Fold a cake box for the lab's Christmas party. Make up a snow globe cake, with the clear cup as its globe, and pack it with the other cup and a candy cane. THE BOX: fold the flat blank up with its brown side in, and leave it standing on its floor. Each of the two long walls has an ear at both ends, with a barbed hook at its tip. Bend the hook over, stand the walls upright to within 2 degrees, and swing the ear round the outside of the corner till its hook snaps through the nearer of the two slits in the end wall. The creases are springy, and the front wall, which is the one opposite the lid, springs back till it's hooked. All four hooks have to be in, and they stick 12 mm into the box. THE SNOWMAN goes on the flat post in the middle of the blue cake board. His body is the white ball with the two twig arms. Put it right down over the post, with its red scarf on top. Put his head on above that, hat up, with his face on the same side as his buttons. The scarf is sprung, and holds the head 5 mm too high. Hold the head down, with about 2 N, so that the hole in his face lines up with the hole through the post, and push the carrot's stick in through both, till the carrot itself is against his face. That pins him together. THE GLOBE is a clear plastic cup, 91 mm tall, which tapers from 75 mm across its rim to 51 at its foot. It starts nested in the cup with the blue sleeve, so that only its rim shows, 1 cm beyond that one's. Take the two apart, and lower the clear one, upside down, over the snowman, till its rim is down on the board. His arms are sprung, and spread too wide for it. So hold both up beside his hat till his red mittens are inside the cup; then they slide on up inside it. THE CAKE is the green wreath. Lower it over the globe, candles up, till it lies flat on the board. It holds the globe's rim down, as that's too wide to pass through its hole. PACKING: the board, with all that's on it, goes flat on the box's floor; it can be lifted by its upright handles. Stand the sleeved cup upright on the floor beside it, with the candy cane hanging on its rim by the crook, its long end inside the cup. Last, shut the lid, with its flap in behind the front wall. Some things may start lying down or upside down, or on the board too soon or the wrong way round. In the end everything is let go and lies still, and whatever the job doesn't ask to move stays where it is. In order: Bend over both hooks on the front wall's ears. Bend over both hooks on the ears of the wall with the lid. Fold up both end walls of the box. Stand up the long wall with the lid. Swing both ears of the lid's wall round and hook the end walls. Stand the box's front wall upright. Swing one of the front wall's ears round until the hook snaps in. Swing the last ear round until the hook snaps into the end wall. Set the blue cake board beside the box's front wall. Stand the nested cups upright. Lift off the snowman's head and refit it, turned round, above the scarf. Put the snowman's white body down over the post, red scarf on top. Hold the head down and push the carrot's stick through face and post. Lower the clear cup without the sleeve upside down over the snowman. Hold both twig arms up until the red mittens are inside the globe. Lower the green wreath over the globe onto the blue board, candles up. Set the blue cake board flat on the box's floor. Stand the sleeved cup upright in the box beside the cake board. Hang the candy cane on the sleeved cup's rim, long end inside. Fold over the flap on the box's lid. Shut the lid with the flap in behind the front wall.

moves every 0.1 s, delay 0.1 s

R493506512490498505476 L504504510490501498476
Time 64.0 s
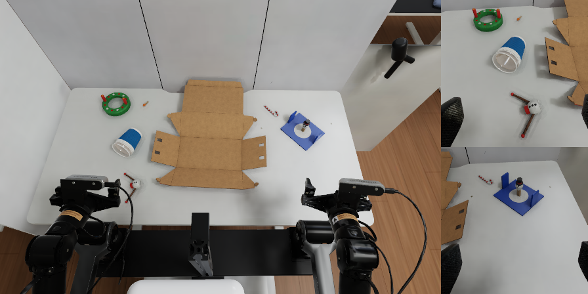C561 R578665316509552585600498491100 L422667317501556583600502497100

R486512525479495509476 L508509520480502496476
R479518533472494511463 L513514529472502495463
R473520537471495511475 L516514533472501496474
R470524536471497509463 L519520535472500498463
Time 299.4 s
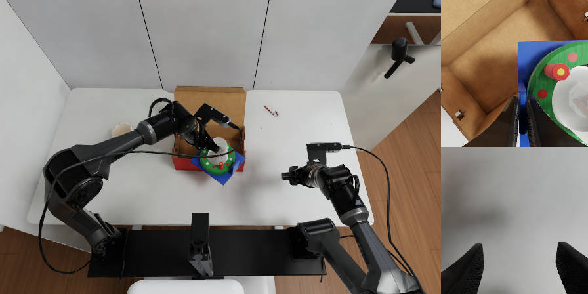C561 R569687331498590543600501501061 L491682359516595527586499449006

L490488531502457498495
L490492527502462499495
L490495523503468499495
L493503517503479499495
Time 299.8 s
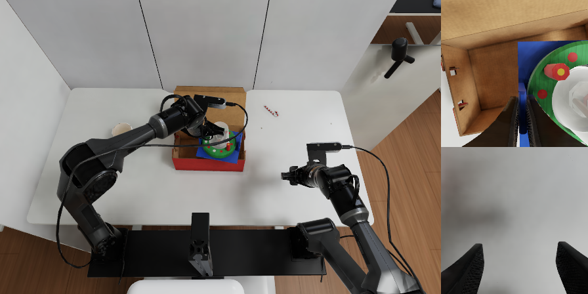C561 R569687331498590543600501501061 L489684366503595531599500488006

L496509512503488499495
L498504509504494499495
L498498508504497499495
L499491508504498498495
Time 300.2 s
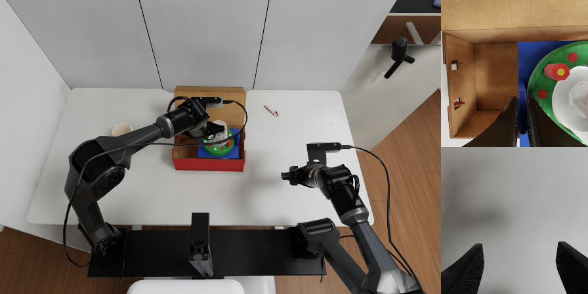C561 R569687331498590543600501501061 L488689367499595530600502498006

L499489507504499498495
L499489507504499498495
L499488507504499499495
L499488507504499499495
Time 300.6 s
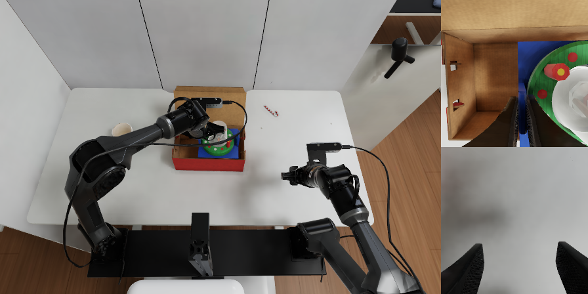C561 R569687331498590543600501501061 L488689367499595531600501498006

L499488507504499498495
L499488507504499498495
L499488507504499499495
L499488507504499499495
L499488507504499499495
L499488507504499499495
L499488507504499499495
L499488507504499498495
L499488506503499498495
L500490505503499498495
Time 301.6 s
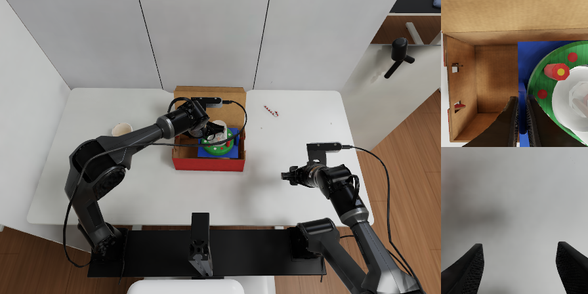C561 R569687331498590543600501501061 L487689368499595532600502498006

L500490504503499498495
L500490504503499498495
L500490504502499498495
L500490504
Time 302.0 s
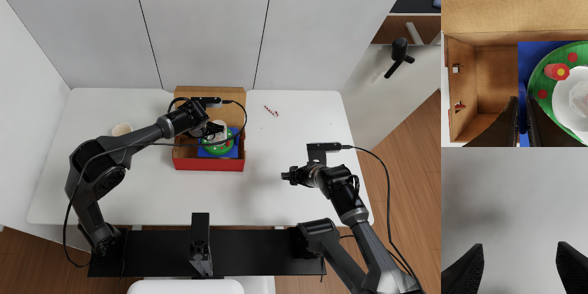C561 R569687331498590543600501501061 L487689368499595532600502498006

L500490504502499498495
L500490504
L500491503
L500491503
L500491503
L500491503
L500491503
L500491503
L499492503
L499494502
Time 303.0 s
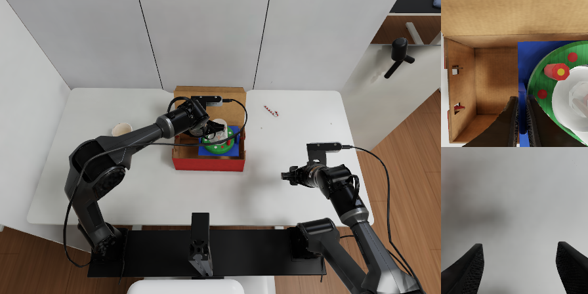C561 R569687331498590543600501501061 L488687368500594533600500499006

L499497501
L498498500
L498499500
L498499500
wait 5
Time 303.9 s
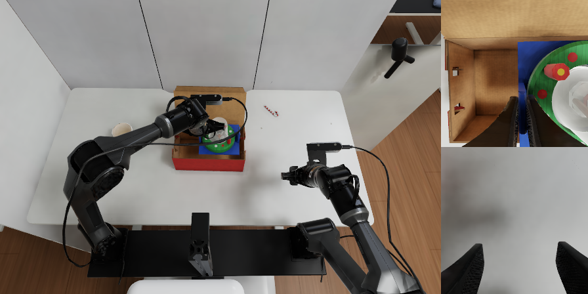C561 R569687331498590543600501501061 L488686369501594534600500499006

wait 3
L500510500
L500520500
L501527501
L503531502
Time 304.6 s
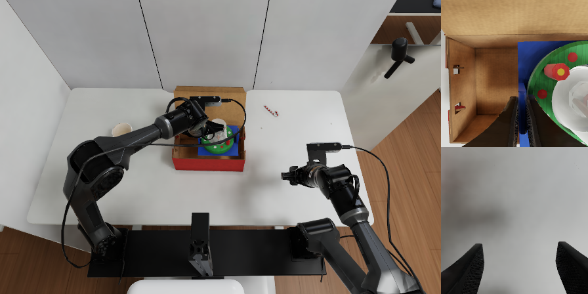C561 R569687331498590543600501501061 L487690368500594533600500500006

L503533503
L503534503501501500495
L503534503
L504534503
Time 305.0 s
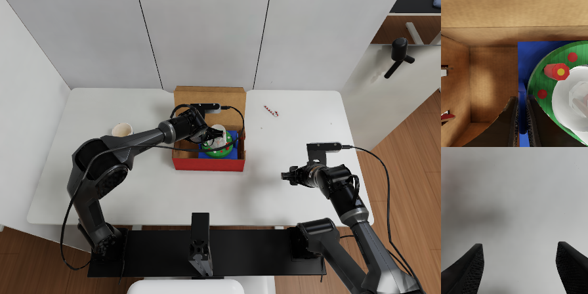C561 R569687331498590543600501501061 L487699368500594534600500500006

L504534503
L504534502
L503533502500502499495
L503532501
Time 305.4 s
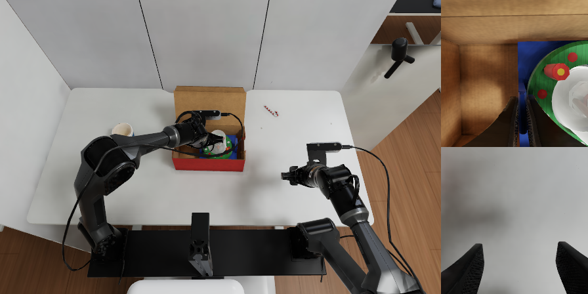C561 R569687331498590543600501501061 L487708369500594535600500499006

L502528501
L502524501
L502516501
L502511500
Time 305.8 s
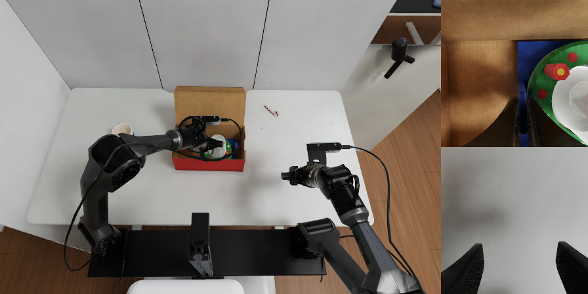C561 R569687331498590543600501501061 L487715369501594535600499498006

L502507500500500500514
L501506500499500500511
L501507499499501500508
L500507498
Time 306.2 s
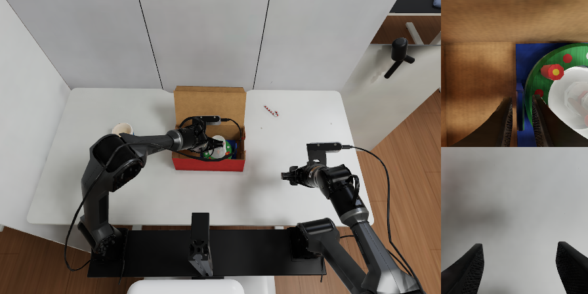C561 R569687331498590543600501501061 L488715369502593536600498499016

L500507498
L499508498
L499508498
L499507497
L499507497
L499508497
L499508497
L499508497
L499508497
L499508497
L499507497
L499507497
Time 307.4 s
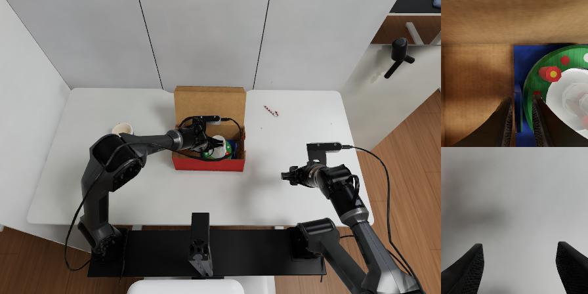C561 R569687331498590543600501501061 L488715370503593536600498498016

L499506498
L499505498
L499505498
L499505498
L499505498
L499505498
L499505498
L499504498
L499502499
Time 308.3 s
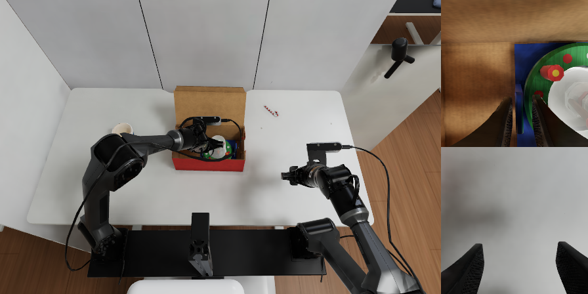C561 R569687331498590543600501501061 L488716369502594535600499498016

hold
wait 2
L499484492
L498466485
L487453485500497500500
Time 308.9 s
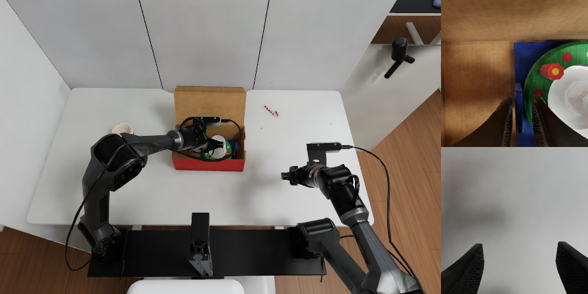C561 R569687331498590543600501501061 L488713368502594535600498498016

L478448485501496500500
L455455497502491500506
L436463508502486500506
L421471518502482500508
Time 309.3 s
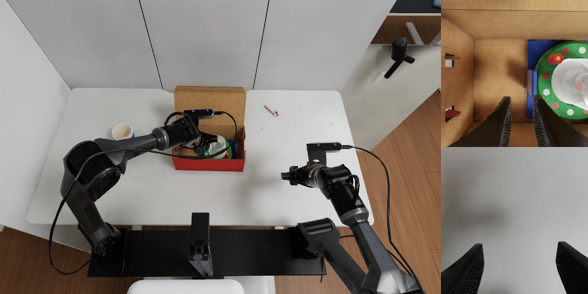C561 R569687331498590543600501501061 L477698367501593537600497506020

L417476521502480501505
L417484520501479502508
L417490520500479502506
L417501519497478503500
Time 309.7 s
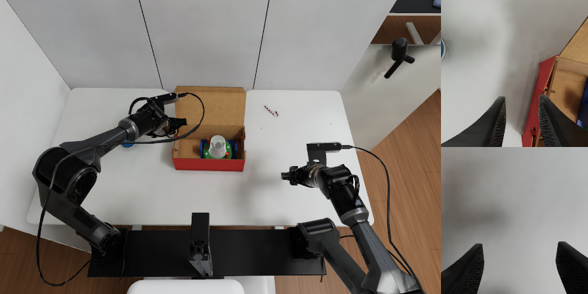C561 R569687331498590543600501501061 L450692375491592538595497530029

L418509518495478504500
L434521518494483503500
L450531519494487503500
L473523513496494502500
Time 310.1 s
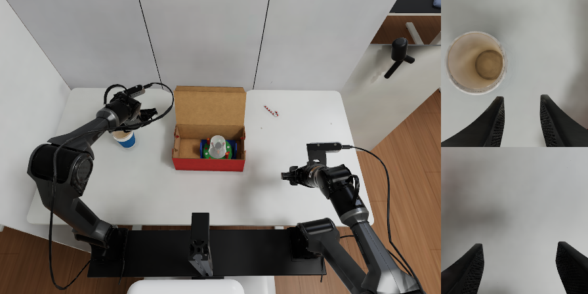C561 R569687331498590543600501501061 L426698380480594528586503550029

L489511509
L498500506
L500497505
L500497504
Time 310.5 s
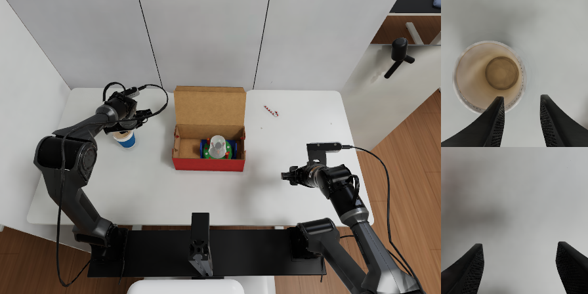C561 R569687331498590543600501501061 L424701381479594526585505552029

L500497503
L500497503
L500497503
L500497503
L500497504
L500498503
L500499502
hold
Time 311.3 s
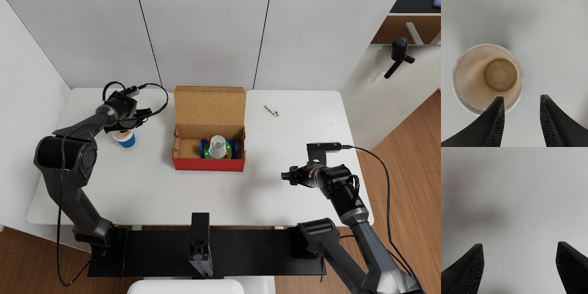C561 R569687331498590543600501501061 L424701382479594527585504552029

hold
L496513507
L492527514
L491530514
L492527512
L495515507
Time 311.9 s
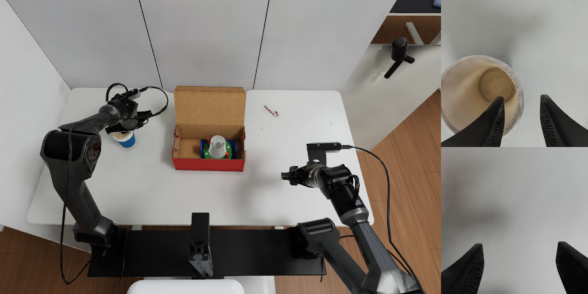C561 R569687331498590543600501501061 L422710385479594526586505550029

L497507504
L498501501501498500495
L498500500501498500495
L498500500501498500494
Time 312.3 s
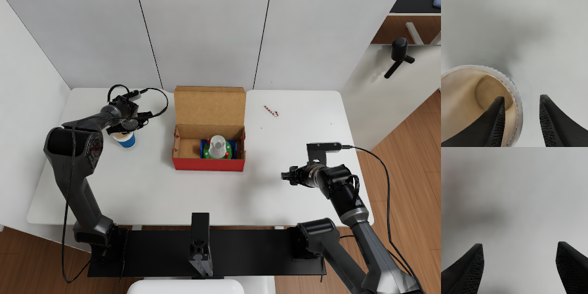C561 R569687331498590543600501501061 L422711386479594527586504550026

L499500499500499500494
L499500499500499500494
L499501499500499500494
L499501499500499500494
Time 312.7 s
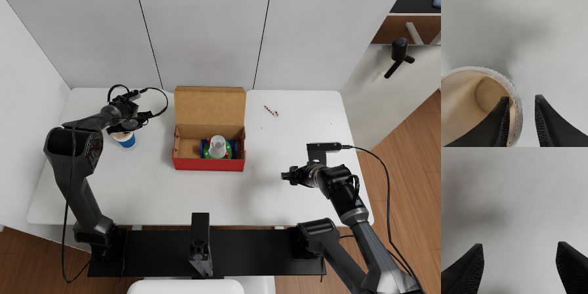C561 R569687331498590543600501501061 L422711387479594528586504551019

L499500498500499500494
L499501498500499500494
L499501498500499500495
L498501498500499500495
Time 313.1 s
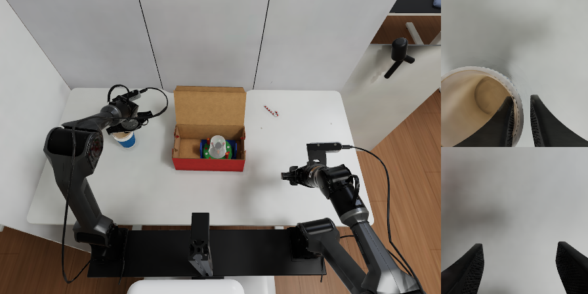C561 R569687331498590543600501501061 L422711387479594528586504551011

L499501498500499500495
L499501498500499500495
L498501498499499500495
L498501498499499500495
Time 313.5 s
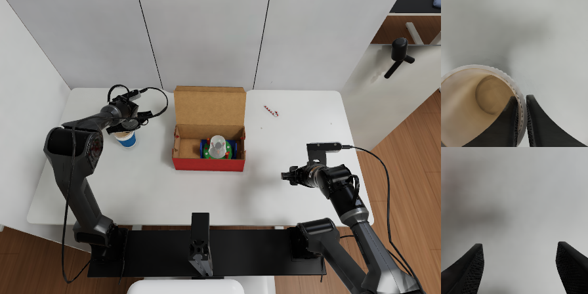C561 R569687331498590543600501501061 L422711387479594528586504550006

L498501497
L499501497499499500507
L499501497
L498501497
L498501497
L499501498
L499501497
L498501497
L499501497
L499501497
L498501497
L499501497
L499501497
L499501497
L498484497
L498467497
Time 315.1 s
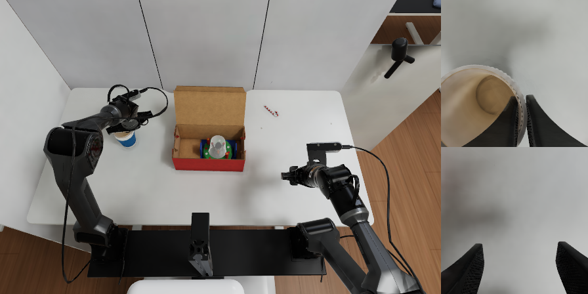C561 R569687331498590543600501501061 L422711387479594528586504550006

L507453492501503500500
L517445488503507499500
L536447482504516499500
L553450480504524499500
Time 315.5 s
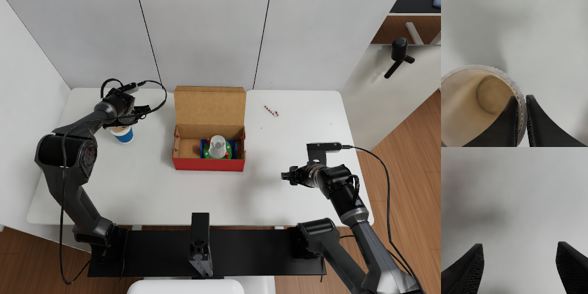C561 R569687331498590543600501501061 L425696385481593531589504545006

L565455477504530499500
L568460475503532499500
L570466473502534499500
L571469473501535500500
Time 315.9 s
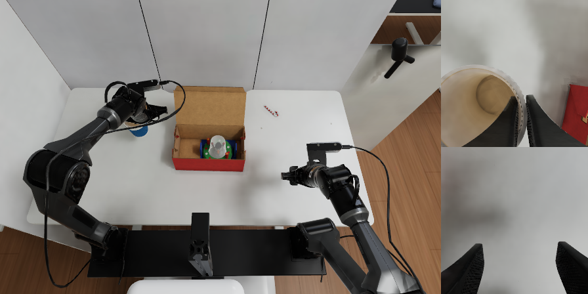C561 R569687331498590543600501501061 L447683379494592539599502511006

L574476472500536501500
L575481470499536502500
L573492469497535502500
L571502469495534504500
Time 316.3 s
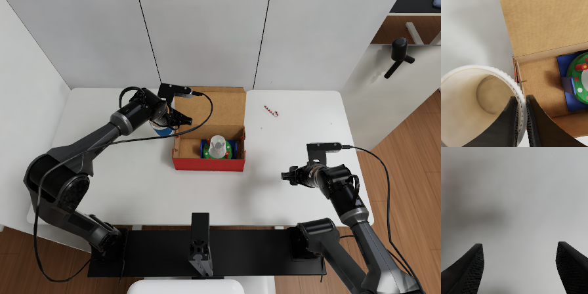C561 R569687331498590543600501501061 L471676371509592539595503470006

L548518479495523503500
L527528487497513502500
L510521494498504501500
L504512498
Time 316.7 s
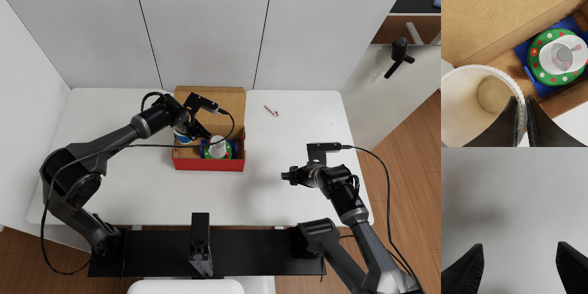C561 R569687331498590543600501501061 L483682366513594532587504451006

L503504498
L502502498
L502501498
L502501499
L502502498
L502502498
L502501498
L502502498
L502502498
L502501498
L501501499
L502502498500502499500
L502504498500503499500
L502503498500503499500
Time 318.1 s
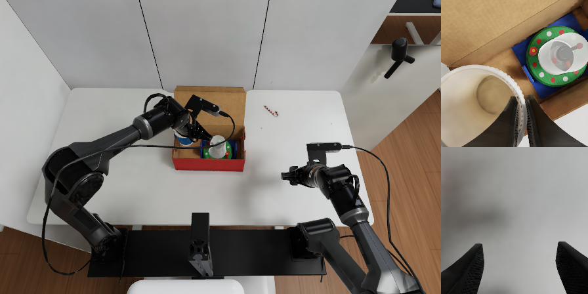C561 R569687331498590543600501501061 L483683366514594532586505450006

L501502498
L501512498
L501522498
L501530499
